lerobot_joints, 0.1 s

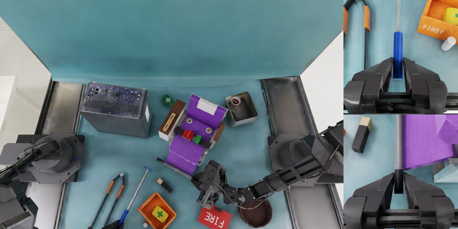R joints 29 15 41 -84 37 128, -83 -71 41, 31 65 -70, 89 -46 -2, 11. L joints -63 35 11 38 84 -144, -235 201 30, 71 -34 -62, -43 -90 0, 14. Camera -189 14 860, 42 1 -91, 1 -100 0
{"right_j1.pos": 29.4, "right_j2.pos": 14.8, "right_j3.pos": 41.1, "right_j4.pos": -84.1, "right_j5.pos": 37.0, "right_j6.pos": 128.3, "right_grip.pos": 15, "left_j1.pos": -62.7, "left_j2.pos": 34.7, "left_j3.pos": 10.5, "left_j4.pos": 37.6, "left_j5.pos": 84.1, "left_j6.pos": -143.9, "left_grip.pos": 19}

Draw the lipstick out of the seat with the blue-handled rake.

{"right_j1.pos": 27.0, "right_j2.pos": 15.6, "right_j3.pos": 45.5, "right_j4.pos": -91.1, "right_j5.pos": 35.3, "right_j6.pos": 134.5, "right_grip.pos": 9, "left_j1.pos": -62.5, "left_j2.pos": 36.6, "left_j3.pos": 11.2, "left_j4.pos": 38.1, "left_j5.pos": 82.5, "left_j6.pos": -145.7, "left_grip.pos": 0}
